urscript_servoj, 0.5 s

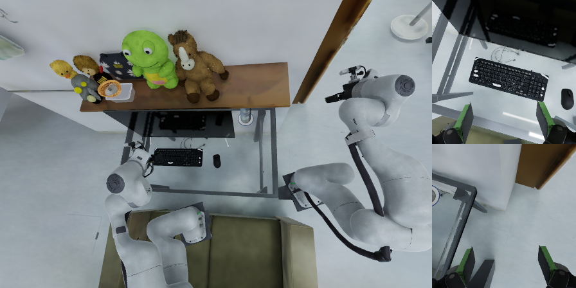R joints -9 -51 -25 -151 -7 127 -26, 347 -592 451, 47 0 -88, 0 -100 0, 88. L joints 1 -63 3 -161 -1 128 8, 360 403 457, 52 -3 -86, -6 -100 1, 88. Camera 7 4 1332, 32 5 -94, -29 -95 -15
servoj([-0.1629, -0.8936, -0.4392, -2.6385, -0.1299, 2.2201, -0.4473]) # right
rq_move(0) # right
servoj([0.0238, -1.1019, 0.0591, -2.8145, -0.0226, 2.2423, 0.1435]) # left
rq_move(0) # left

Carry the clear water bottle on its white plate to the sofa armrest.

servoj([-0.2749, -0.9749, -0.1489, -2.8834, -0.1713, 2.5599, 0.0612]) # left
